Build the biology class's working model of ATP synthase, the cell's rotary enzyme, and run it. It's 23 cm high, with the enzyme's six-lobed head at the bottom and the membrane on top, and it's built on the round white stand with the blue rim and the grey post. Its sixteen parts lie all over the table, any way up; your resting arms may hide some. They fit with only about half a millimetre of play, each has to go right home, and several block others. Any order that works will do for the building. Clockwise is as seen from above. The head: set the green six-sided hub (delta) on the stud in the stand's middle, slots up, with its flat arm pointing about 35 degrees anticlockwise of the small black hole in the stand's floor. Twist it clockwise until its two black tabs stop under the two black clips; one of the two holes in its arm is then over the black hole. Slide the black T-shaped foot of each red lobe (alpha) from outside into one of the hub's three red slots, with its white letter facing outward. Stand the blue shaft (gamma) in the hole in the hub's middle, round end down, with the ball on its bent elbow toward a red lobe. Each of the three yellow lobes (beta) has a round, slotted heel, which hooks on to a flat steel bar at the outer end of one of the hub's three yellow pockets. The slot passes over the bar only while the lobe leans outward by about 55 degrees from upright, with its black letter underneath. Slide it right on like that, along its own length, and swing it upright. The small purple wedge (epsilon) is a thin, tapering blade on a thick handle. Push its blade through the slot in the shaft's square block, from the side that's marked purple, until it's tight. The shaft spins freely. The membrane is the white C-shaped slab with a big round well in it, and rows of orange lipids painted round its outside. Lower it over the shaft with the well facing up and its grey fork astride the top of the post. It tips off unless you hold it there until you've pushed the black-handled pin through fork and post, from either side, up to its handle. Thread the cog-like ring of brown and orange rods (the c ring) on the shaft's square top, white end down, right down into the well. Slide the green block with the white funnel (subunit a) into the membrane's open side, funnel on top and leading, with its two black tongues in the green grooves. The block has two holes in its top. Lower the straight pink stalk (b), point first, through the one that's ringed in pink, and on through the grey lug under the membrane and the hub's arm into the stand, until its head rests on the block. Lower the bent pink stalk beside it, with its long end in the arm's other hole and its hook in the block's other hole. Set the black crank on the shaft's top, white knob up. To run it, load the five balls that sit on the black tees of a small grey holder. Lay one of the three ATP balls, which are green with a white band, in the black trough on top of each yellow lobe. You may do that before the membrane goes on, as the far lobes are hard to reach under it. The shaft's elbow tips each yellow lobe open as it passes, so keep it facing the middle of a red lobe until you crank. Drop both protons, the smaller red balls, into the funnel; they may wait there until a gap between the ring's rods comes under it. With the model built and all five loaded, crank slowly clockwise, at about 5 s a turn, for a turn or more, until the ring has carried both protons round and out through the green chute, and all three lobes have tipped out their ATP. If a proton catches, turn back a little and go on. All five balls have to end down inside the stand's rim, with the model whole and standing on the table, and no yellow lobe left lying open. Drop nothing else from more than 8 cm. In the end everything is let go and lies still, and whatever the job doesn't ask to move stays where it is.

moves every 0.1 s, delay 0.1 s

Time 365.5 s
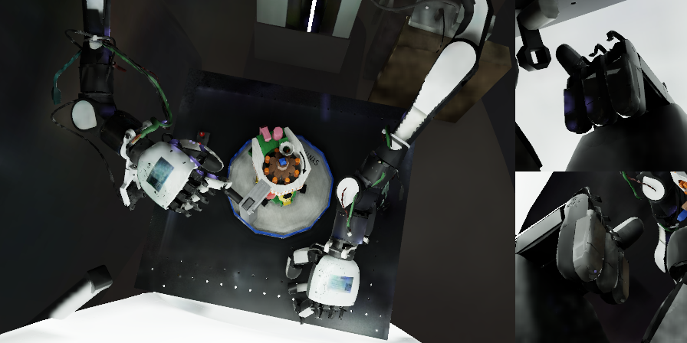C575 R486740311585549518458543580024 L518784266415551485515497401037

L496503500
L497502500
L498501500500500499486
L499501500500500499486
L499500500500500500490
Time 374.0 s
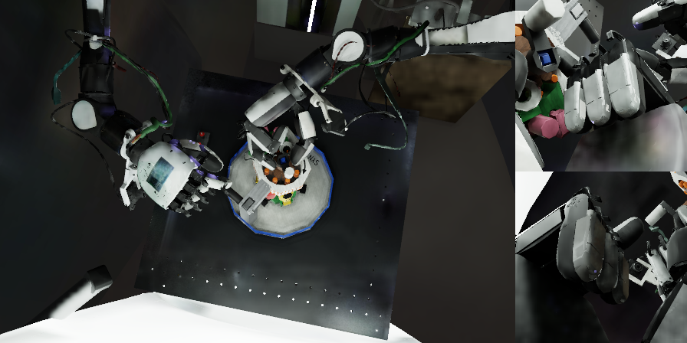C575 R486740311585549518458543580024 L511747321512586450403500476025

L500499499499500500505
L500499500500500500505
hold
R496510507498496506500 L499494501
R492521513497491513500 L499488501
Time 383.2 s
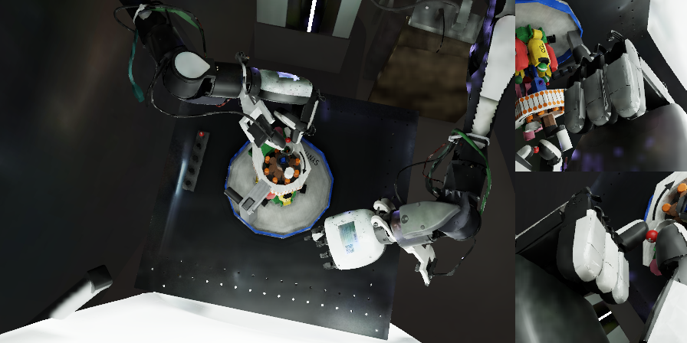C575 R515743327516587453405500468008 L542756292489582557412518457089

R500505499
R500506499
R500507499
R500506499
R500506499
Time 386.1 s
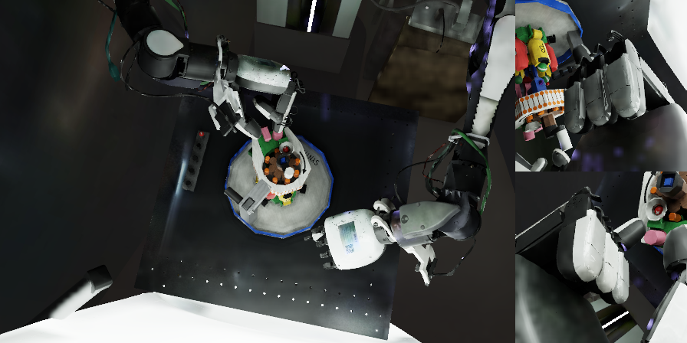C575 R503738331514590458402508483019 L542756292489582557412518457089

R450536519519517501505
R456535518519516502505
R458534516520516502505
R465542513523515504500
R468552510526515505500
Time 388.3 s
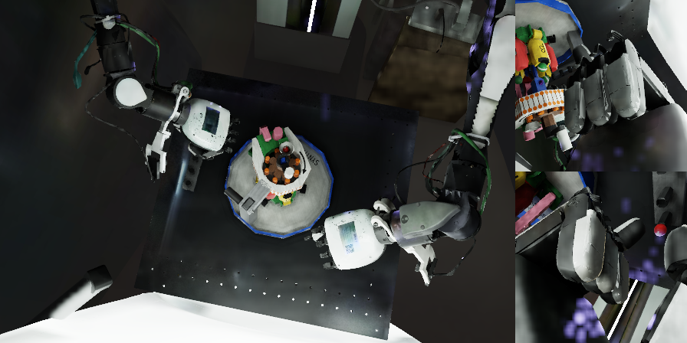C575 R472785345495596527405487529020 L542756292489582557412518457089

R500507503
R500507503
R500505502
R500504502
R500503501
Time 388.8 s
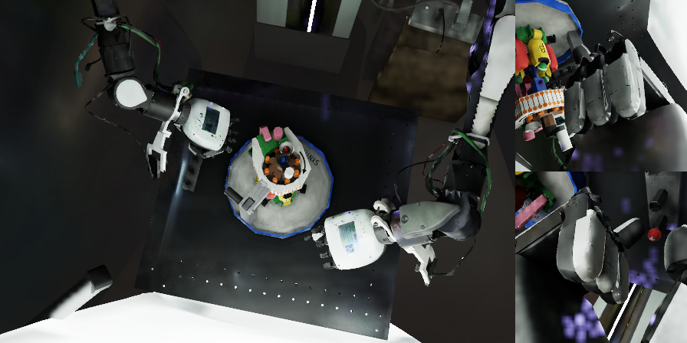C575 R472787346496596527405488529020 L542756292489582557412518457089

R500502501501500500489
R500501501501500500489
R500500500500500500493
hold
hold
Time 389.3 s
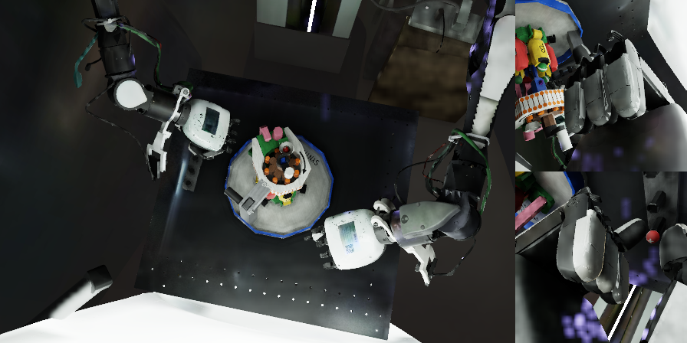C575 R472788346496596527405488529014 L542756292489582557412518457089

hold
hold
R500500500500500500487
R500500500500500500487
R500500500500500500495
R500500500500500500495
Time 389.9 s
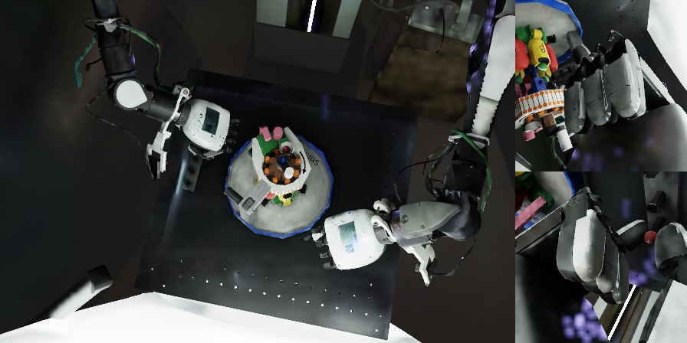C575 R472788346496596527405488530008 L542756292489582557412518457089

R500500500500500500495
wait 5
R500488500
R500475500
R500479499
R499489498
R498499500
hold
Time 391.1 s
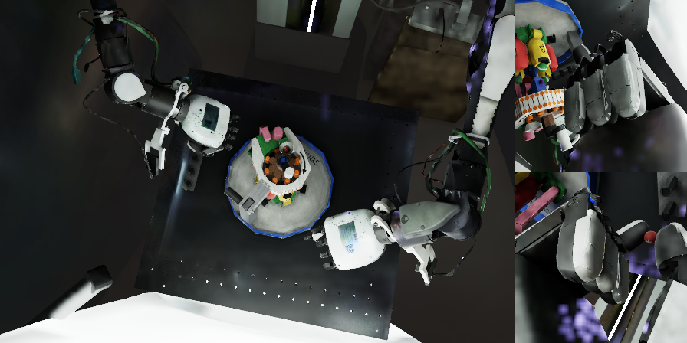C575 R472782346496596527405488529008 L542756292489582557412518457090

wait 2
R503490496496499498495
R506480491492498497495
R509465483486497496495
R510456478482496495495
R511449476477493495495
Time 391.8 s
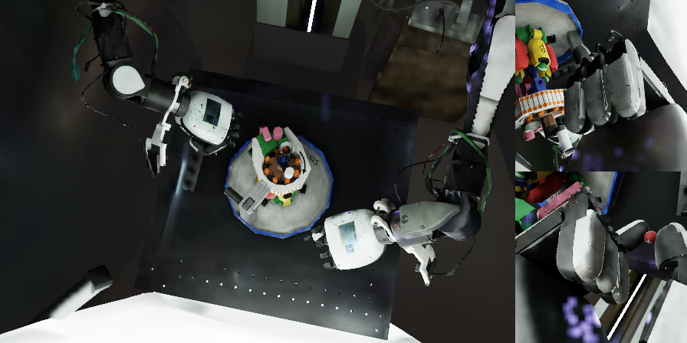C575 R475774341499599515404494527008 L542756292489582557412518457090

R511447477475491496495
R519449481475489496495
R527452483477488496495
R538456488479486497495
R546457490479484498495
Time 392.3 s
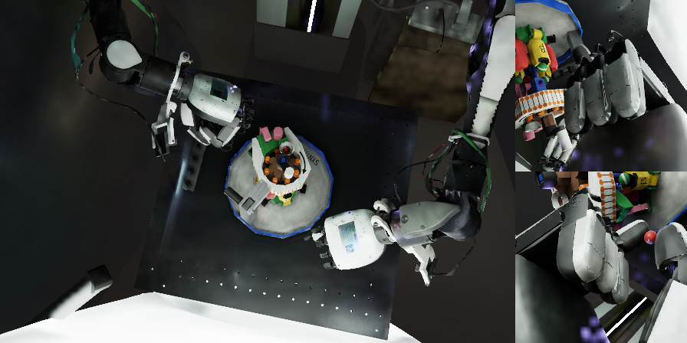C575 R483751331505597475401508510008 L542756292489582557412518457090

R555462496481481499495
R561466499483480500495
R559488498488480503495
R557506495491480506495
R540518495497486507495
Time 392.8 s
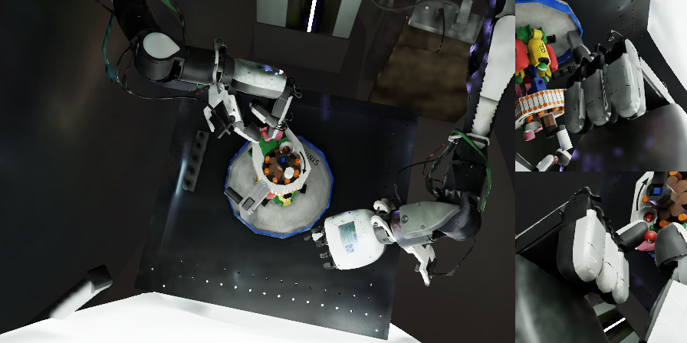C575 R507737328516586452402506479008 L542756292489582557412518457090

R524519495500492505495
R512511497501496502495
R504505498
hold
hold
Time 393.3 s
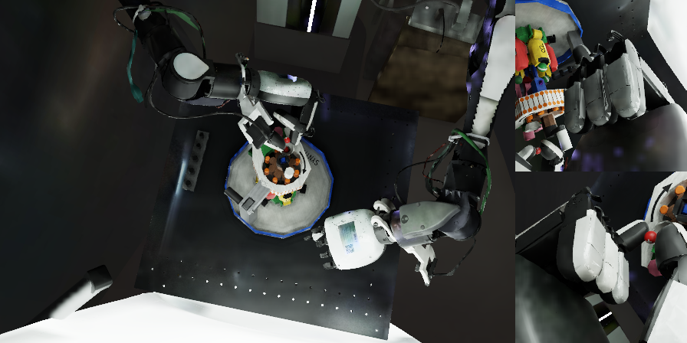C575 R515743326516587453405500469008 L542756292489582557412518457090

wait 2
R500503500
R501506500
R501506500
R500507500
R501507499
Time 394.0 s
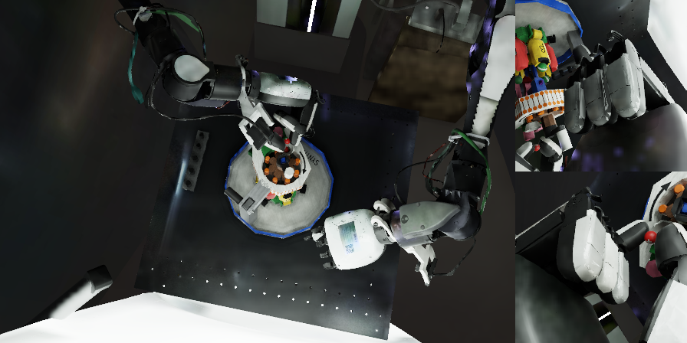C575 R515745326516587453405500468008 L542756292489582557412518457090

R500506499
R500506499
R501507500
R500506500
R500503500
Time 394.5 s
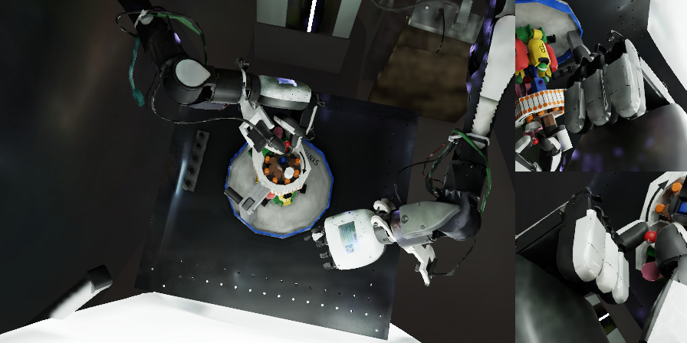C575 R515747326516587453405500468008 L542756292489582557412518457090

hold
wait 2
R500500499500500500515
R500500500500500500515
R500500500500500500511
R500500500500500500507
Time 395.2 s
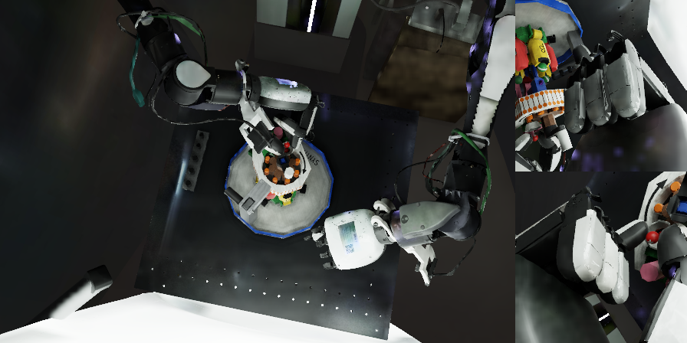C575 R515748326516587453405500468012 L542756292489582557412518457090

R500500500500500500505
R500500501500500500505
hold
R499497501
R499494503
R498488507
R497483509
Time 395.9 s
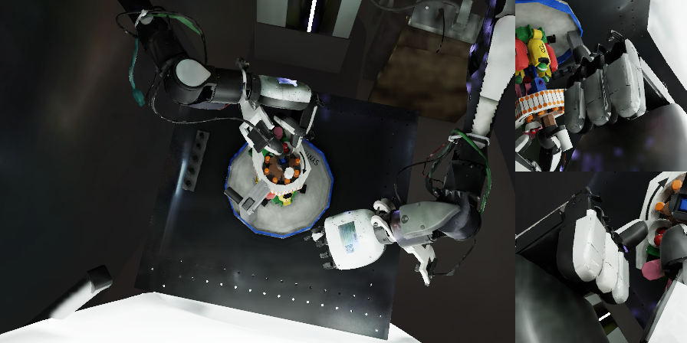C575 R515747327515587453405500469014 L542756292489582557412518457090

R497470500497504499515
R498460491494508498515
R501464474495515498512
R503475463498519499508
R505492468500515501506
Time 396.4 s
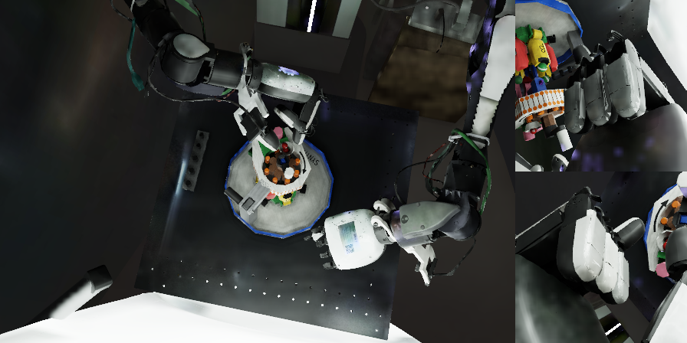C575 R514734323510586450401501483022 L542756292489582557412518457090

R507503480501508502505
R507505493501502501505
R504503498501500501505
R501501499500500500505
hold
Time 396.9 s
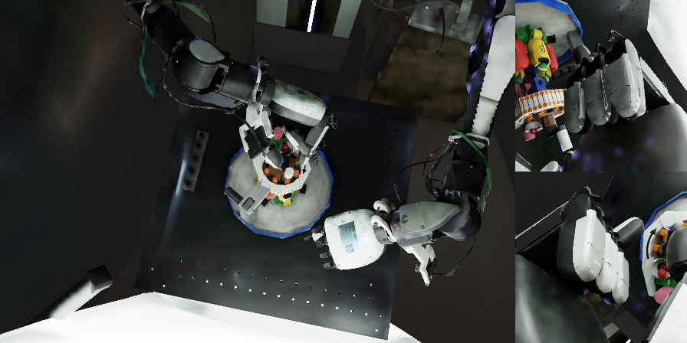C575 R516734316503586450400500494024 L542756292489582557412518457090

hold
hold
hold
R500505497
R500509495
R500509495
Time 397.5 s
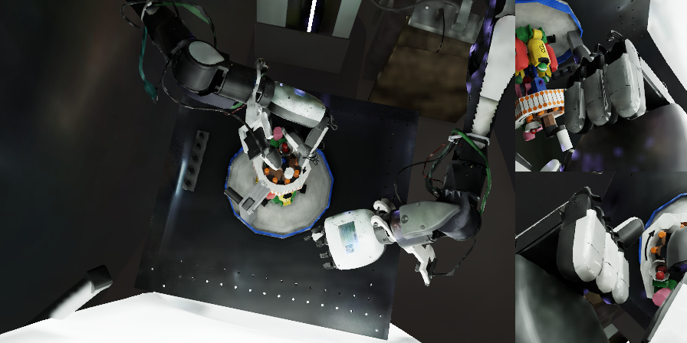C575 R515735315503586449400500494024 L542756292489582557412518457090

R501507496
R501506496501500500500
R501507496
R501505497
R501505498
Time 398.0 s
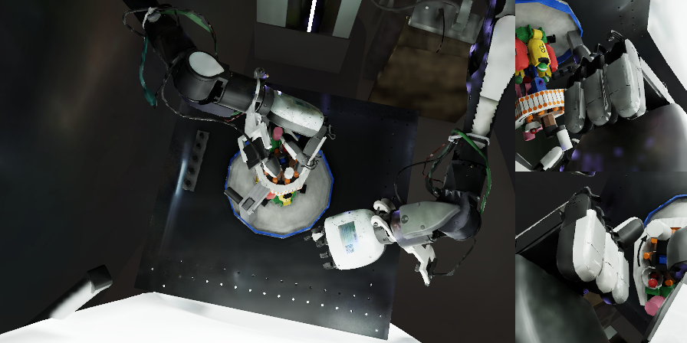C575 R515738313502587450400500495024 L542756292489582557412518457090

R501505497
R501505498
R501504498
R501502499500500500474
R501500500500500500474
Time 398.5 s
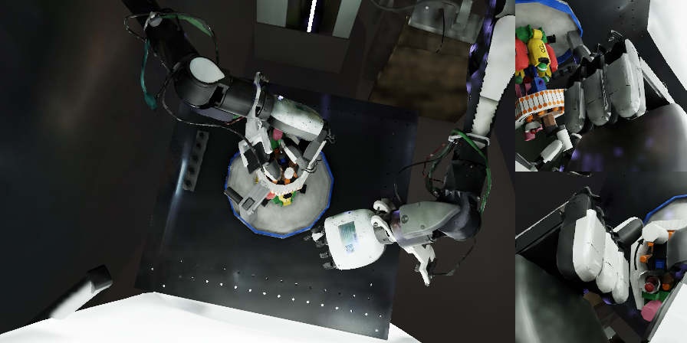C575 R515740312502587450400500494021 L542756292489582557412518457090

R501500500500500500484
R501500500500500500489
R501499500500500500489
R501499500500500500489
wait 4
R497500500
R494500499
R494500499
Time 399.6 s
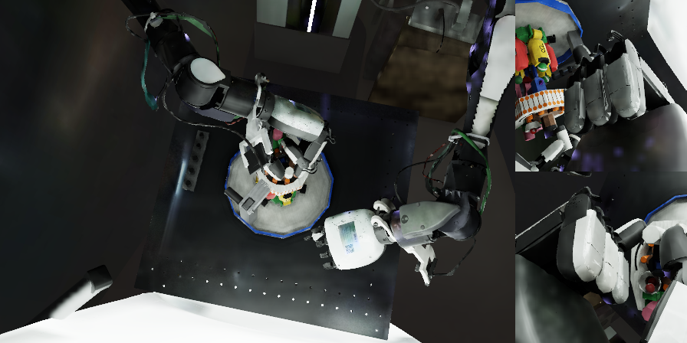C575 R515740312503587451400500494014 L542756292489582557412518457090

R492500500
R490501500
R490501500
R490500501
R490500502
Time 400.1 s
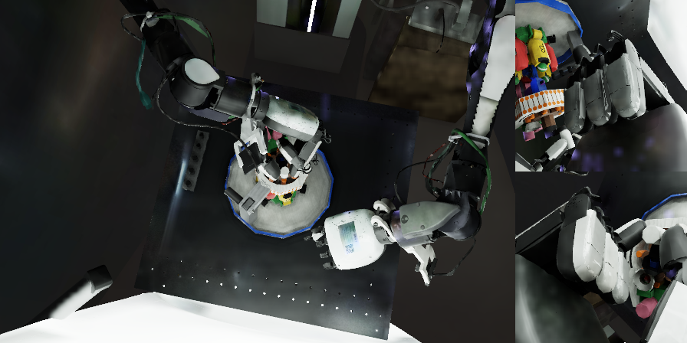C575 R513740312503587451400500494014 L542756292489582557412518457090

R492500502
R491501502
R492500504
R493500504
R493500505
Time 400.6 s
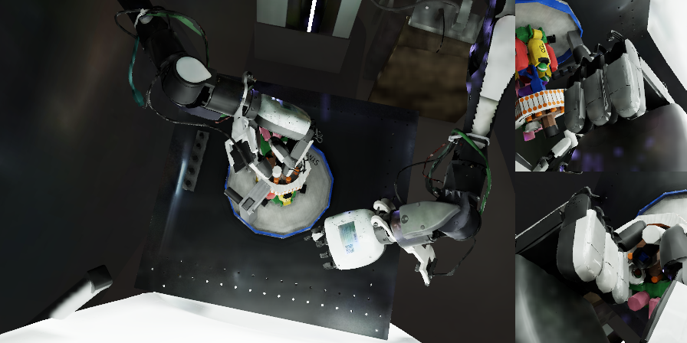C575 R510740313502587451400500495014 L542756292489582557412518457090

R493501506
R494501506
R495501506
R495500507
R496500507
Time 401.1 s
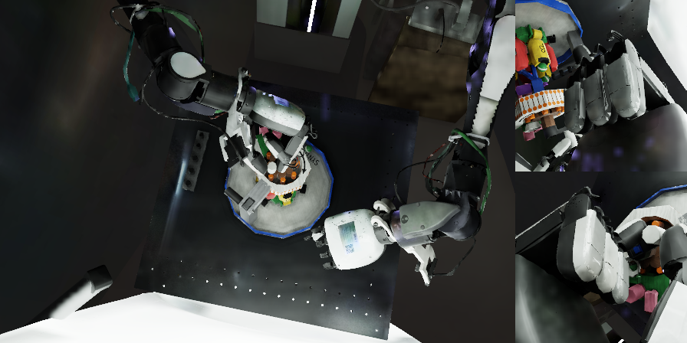C575 R508740315502587450400500495014 L542756292489582557412518457090

R496500508
R497501509
R498501508
R499501508
R499500509
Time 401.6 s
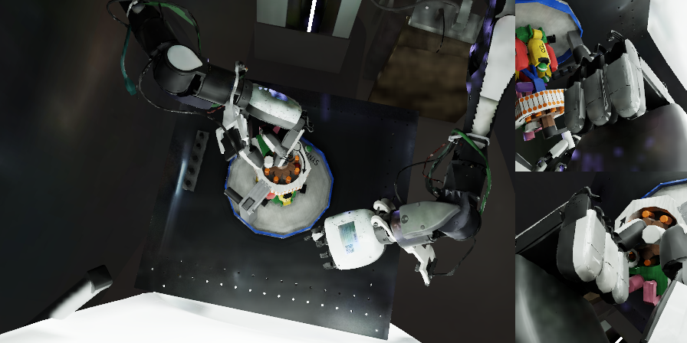C575 R506740317502586450400499495014 L542756292489582557412518457090

R500500508
R501500508
R502501509
R502501508
R503500508
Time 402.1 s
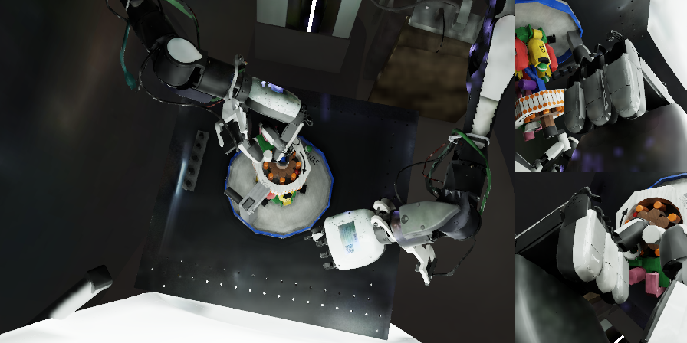C575 R506740320502586450400500496014 L542756292489582557412518457090

R504500508
R503500507
R505500508
R506500508
R506500507
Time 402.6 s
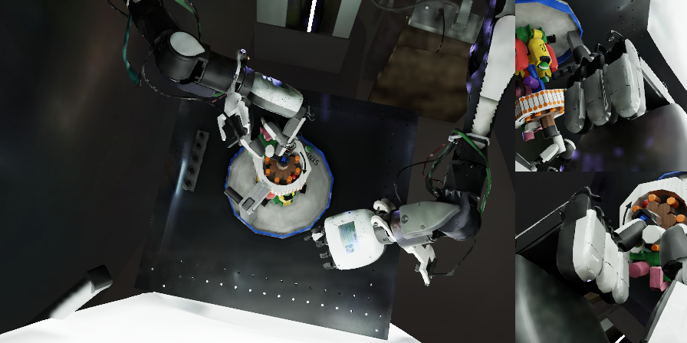C575 R507740322502586450400499496014 L542756292489582557412518457090

R507500507
R507501506
R507501506
R507501505
R508501504
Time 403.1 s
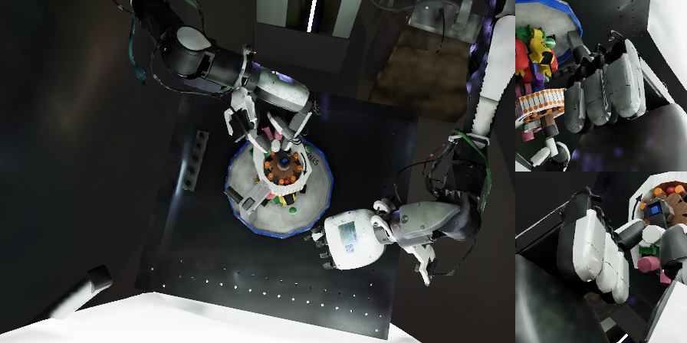C575 R510740324502587450400500495014 L542756292489582557412518457090

R507501503
R508501503
R508501502
R507501502
R508501501
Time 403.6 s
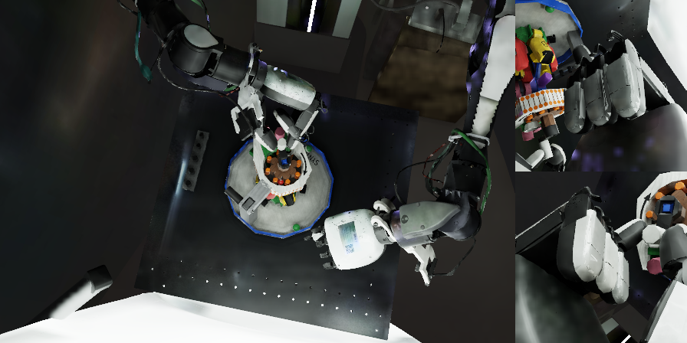C575 R513740325502587450400500495014 L542756292489582557412518457090

R509501501
R508501500
R508501499
R508501498
R507501499
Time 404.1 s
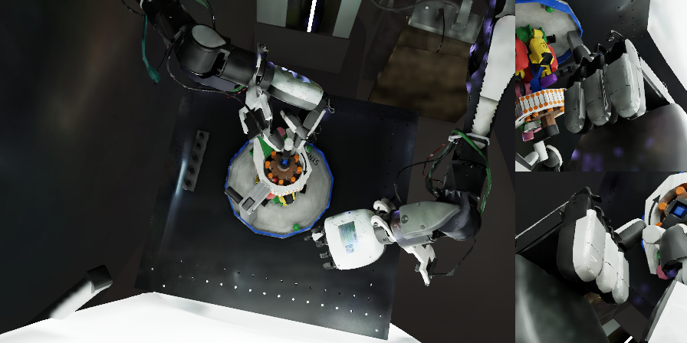C575 R516740325503587450400500495014 L542756292489582557412518457090

R506501497
R506501496
R505501496
R505501496
R505501495
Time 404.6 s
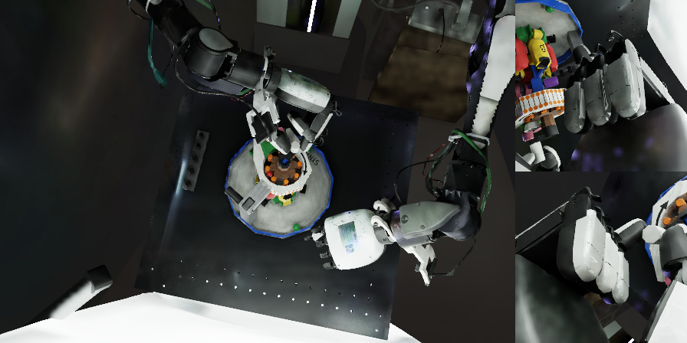C575 R519740323503587450400500495014 L542756292489582557412518457090

R504501495
R504501494
R503501493
R502501494
R502501494
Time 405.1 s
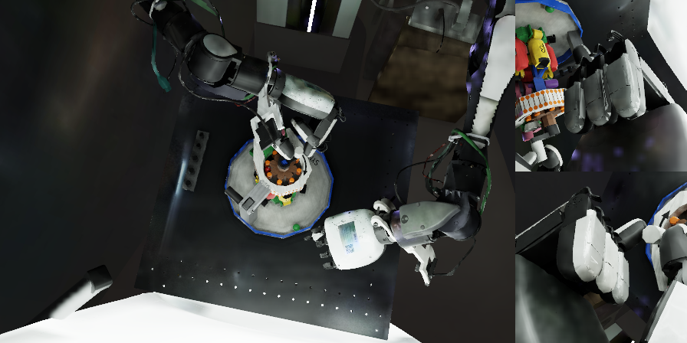C575 R520740321503587450400500495014 L542756292489582557412518457090

R501501493
R501501494
R500501493
R499500492
R498500493
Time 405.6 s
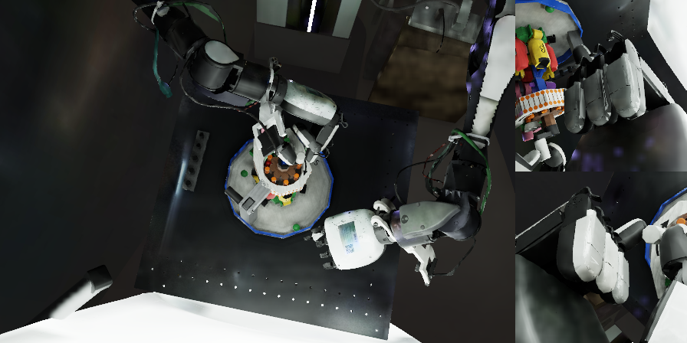C575 R521740318503587451400500494014 L542756292489582557412518457090

R498500494
R497500493
R497500493
R496500493
R495500493
